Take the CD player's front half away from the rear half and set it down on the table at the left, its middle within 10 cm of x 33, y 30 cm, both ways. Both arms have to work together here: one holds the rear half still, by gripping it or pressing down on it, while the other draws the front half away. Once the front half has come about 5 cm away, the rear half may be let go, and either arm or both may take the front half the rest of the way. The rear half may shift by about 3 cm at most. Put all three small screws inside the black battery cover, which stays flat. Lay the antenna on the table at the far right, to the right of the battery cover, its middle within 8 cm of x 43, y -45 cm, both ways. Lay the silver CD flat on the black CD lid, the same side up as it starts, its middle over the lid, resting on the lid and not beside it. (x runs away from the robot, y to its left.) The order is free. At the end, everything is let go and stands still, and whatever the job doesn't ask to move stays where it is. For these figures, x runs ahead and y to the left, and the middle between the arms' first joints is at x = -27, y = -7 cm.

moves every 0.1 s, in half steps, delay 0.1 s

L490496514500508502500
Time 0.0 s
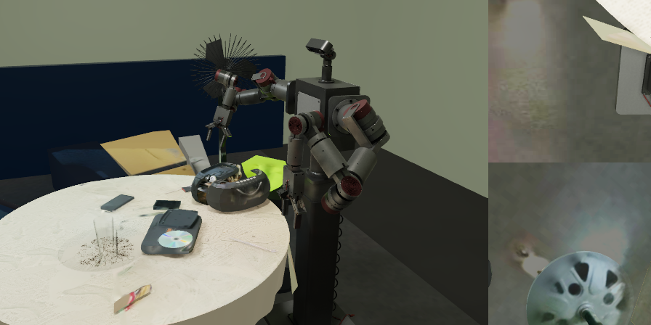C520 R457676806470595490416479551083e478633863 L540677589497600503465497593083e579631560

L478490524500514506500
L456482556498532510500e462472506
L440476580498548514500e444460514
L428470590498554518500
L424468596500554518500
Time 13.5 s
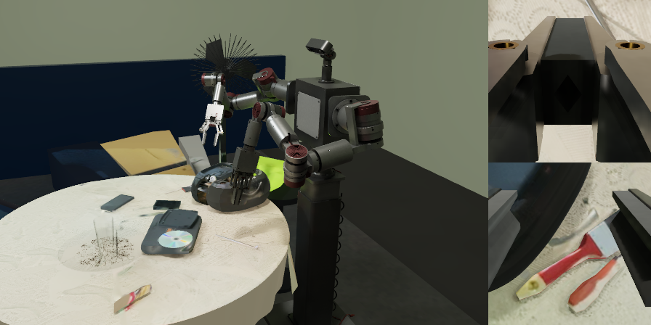C520 R456658752487578439401491509045e472638846 L489673629474596487587529539000e542615592

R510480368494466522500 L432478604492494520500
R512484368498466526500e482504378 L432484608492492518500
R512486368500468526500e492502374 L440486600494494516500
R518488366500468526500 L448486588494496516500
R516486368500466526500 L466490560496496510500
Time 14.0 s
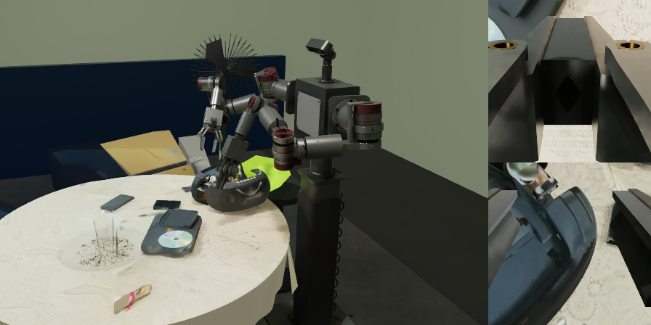C520 R457655723489575434405472483045e467639821 L474669651462590478579544543000e534609616

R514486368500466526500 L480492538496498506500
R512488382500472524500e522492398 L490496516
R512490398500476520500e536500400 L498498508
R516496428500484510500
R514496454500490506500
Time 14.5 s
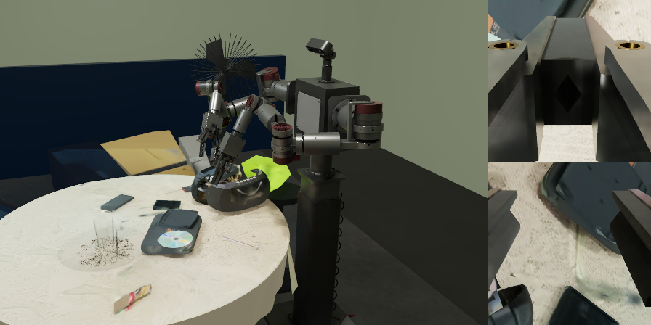C520 R460654691491573433424452457045e471636795 L469668659458587475575549544000e534606627

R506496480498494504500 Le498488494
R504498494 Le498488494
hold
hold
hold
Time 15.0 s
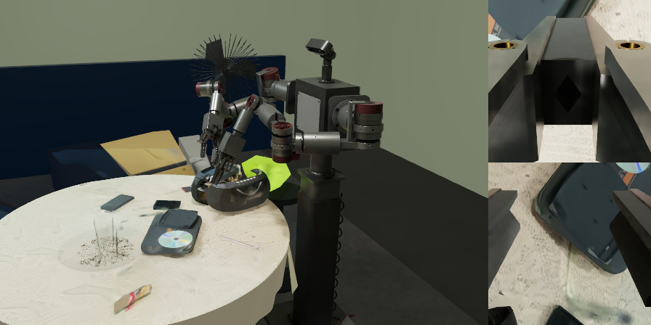C520 R461653687492573432426450455045e473636791 L469668660457587475575550544000e534605626

hold
L508506488504496496530
L518510474506494494530
L538520446512486488524
L554530422518478482505
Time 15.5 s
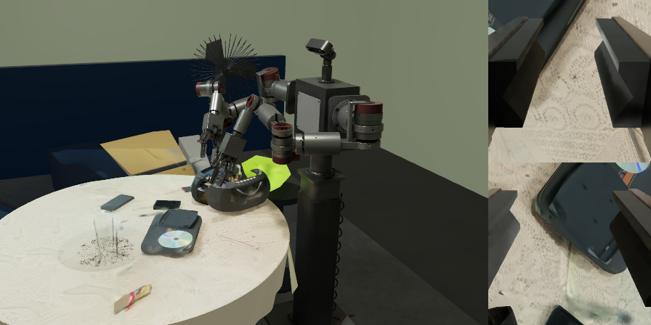C520 R461653687492573432426450455045e473636791 L470668657459588476575548546025e533605624

L562544408520474478500
L564552404520472478500
L564564406522472476500
L564570410522472476500
L562574414522472476500
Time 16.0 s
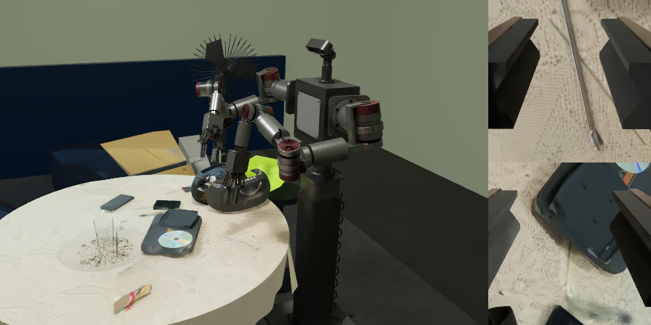C520 R461653687492573432426450455045e473636791 L485679636481597486569524569030e538614601

L562574416520474478500
L550574432516478482500
L540574446512484486500
L526570468506492492500
L516566482
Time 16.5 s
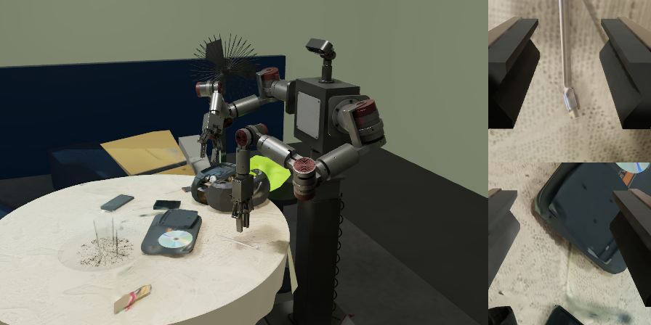C520 R461653687492573432426450455045e473636791 L498697618499600500556501583030e549625584

L508546494
L506530496
L502514498
L502506500
hold
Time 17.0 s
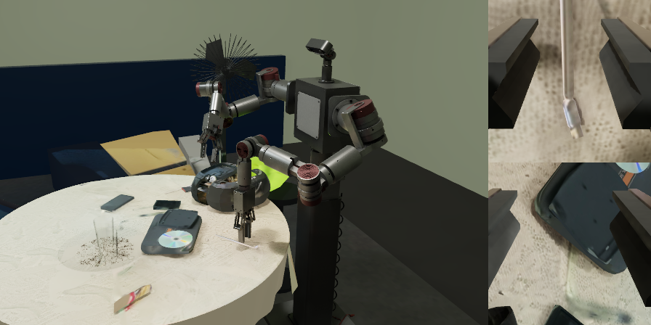C520 R461653687492573432426450455045e473636791 L500707616500600501555499584030e553630583

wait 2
L500504500
L500506500
L500506500
L500504500
L500504500
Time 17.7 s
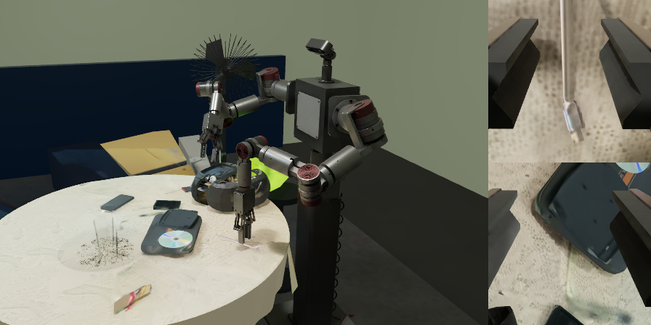C520 R461653687492573432426450455045e473636791 L500708616500600501555499584030e553630583

L500504500
L500504500
L500506500
L500506500
L500506500
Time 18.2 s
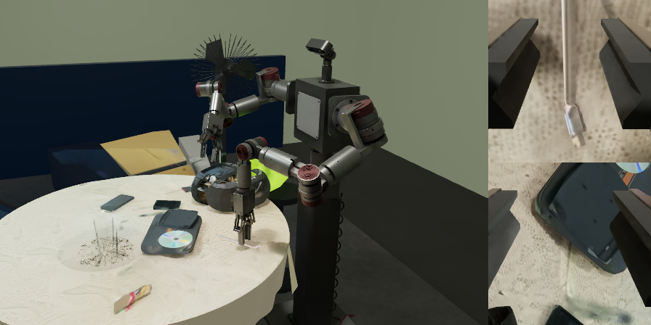C520 R461653687492573432426450455045e473636791 L500709616500600501555499584030e553630583

L500504500500498500500
L502504500
L500504500
L500506500
L500506500
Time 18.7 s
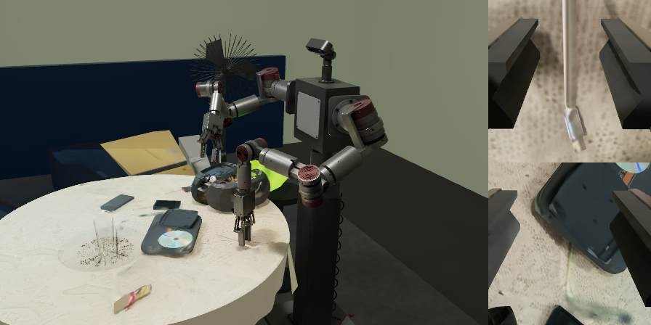C520 R461653687492573432426450455045e473636791 L500710616500600501554499584030e553631583

L500506500
L500504500
L500504502
hold
L500504500
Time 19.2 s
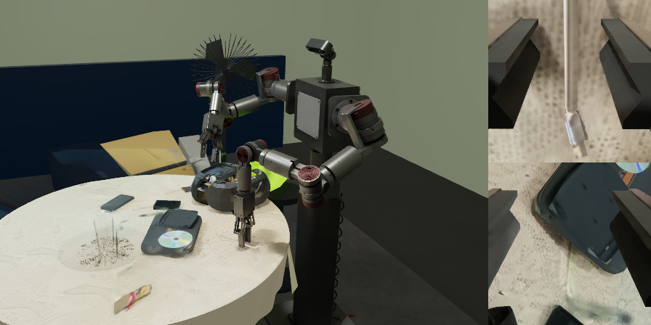C520 R461653687492573432426450455045e473636791 L500712616500600501554499584030e554631583

L500504500
hold
L500504500
L500504500
L500504500
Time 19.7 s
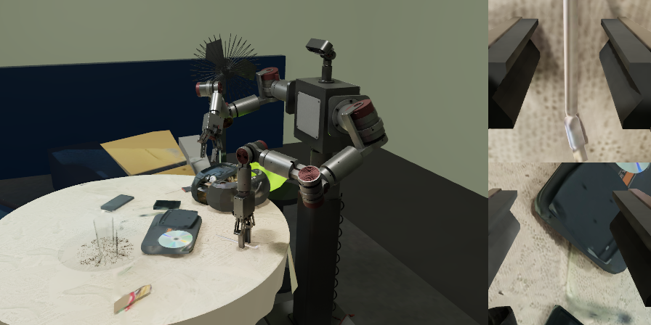C520 R461653687492573432426450455045e473636791 L500712616500600501554499584030e554632583

L500500500
hold
hold
L502498500
L502496500
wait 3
L500500500500500500471
L500498500500500500471
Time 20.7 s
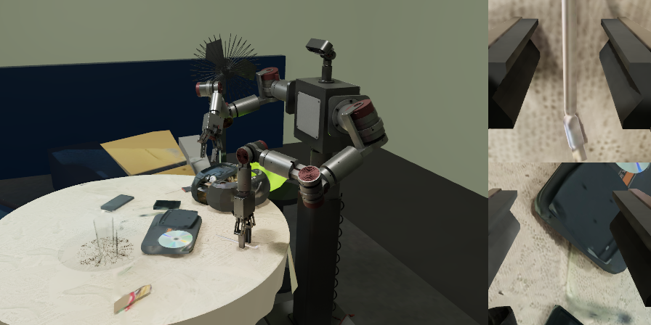C520 R461653687492573432426450455045e473636791 L500712616500600501554499584024e554632583

L500498500500500500482
L500500500500500500495
L500500500500500500495
L500500500500500500495
L500488500
L500478500
L496450500498502502495
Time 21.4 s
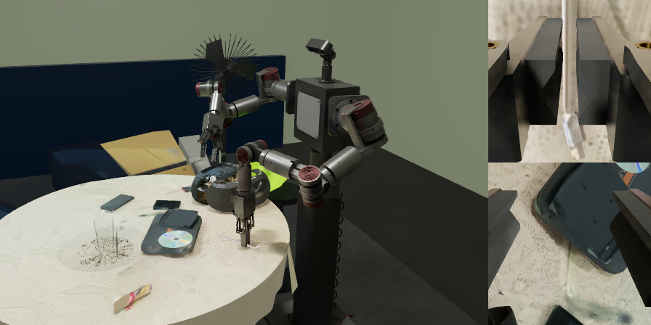C520 R461653687492573432426450455045e473636791 L501712615501600501554499584006e554632583

L492424502496504504495
L476400508490512512495
L464388512484520518495
L456386520482524520495
L454390528482526520495
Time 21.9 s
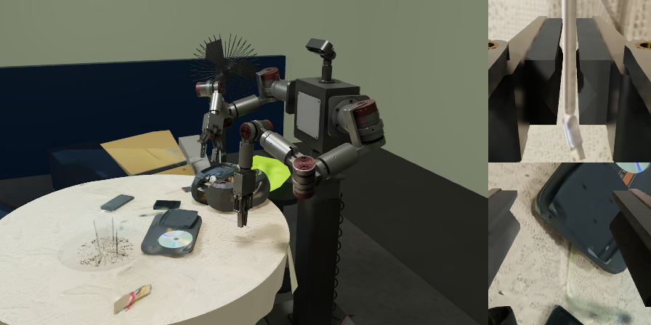C520 R461653687492573432426450455045e473636791 L496689617492599493562511578006e548622585

L450410546482524520495
L446428562482522520495
L444452584484522518495
L442468598486520518495
L442478608486518516495
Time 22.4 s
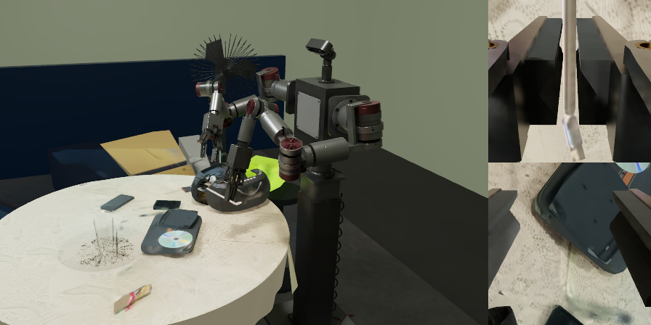C520 R461653687492573432426450455045e473636791 L483671632473594481572533561006e538611599

L442482614486518514495
L450486604486518514495
L456488590488516512495
L470492560492510508495
L482492540496506506495
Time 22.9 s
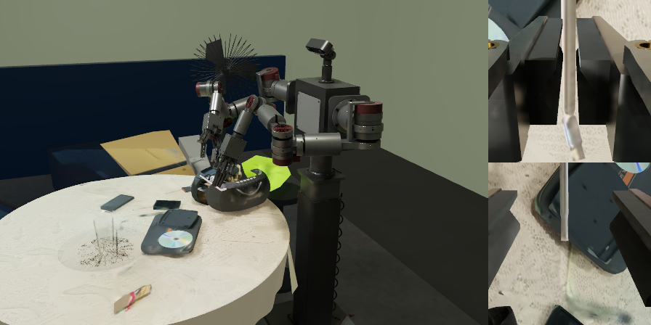C520 R461653687492573432426450455045e473636791 L471669654460589476575547547006e533606621

L492496518
L498498506
hold
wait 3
R498510490
R498520482
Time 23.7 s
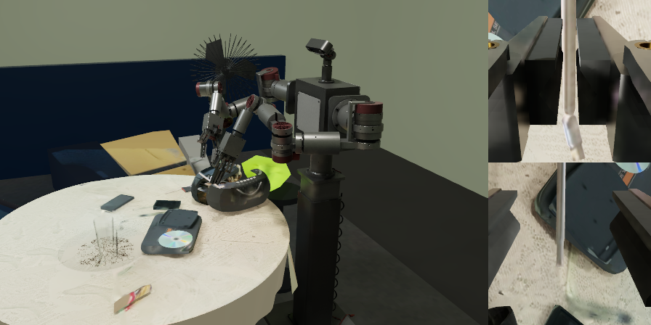C520 R461653687492572432426449456045e473636790 L469668659458587475575549544006e534605626

R498540466502500502500
R498556450e540526464
R500554450e546528462
R506550456
R502534470
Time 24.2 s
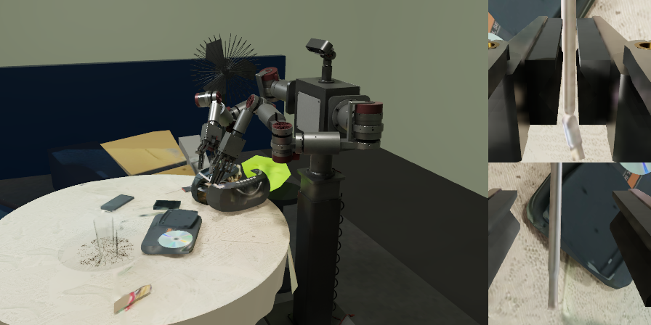C520 R459662678490573432427449455045e479640786 L469668659458587475575549544006e534605626

R502522480
R500510490500500500460e516506486
R500504496500500500460e514506490
R504502498500500498467
R502500500500500498487
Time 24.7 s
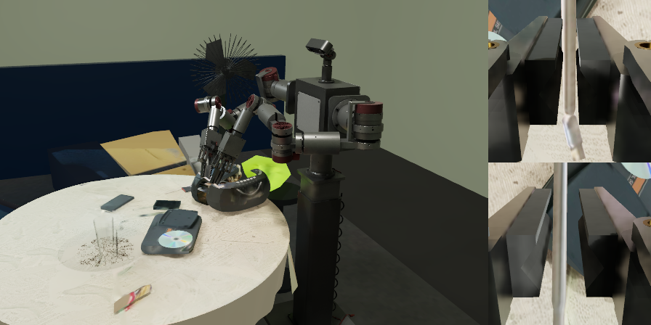C520 R459667673491573432427449455010e483642783 L468667659457587475574550545006e534605626

R500498500500500500494
R500500500500500500494
R500500500500500500494
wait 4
L500500500500500500525
L500500500500500500525
L500500500500500500519
hold
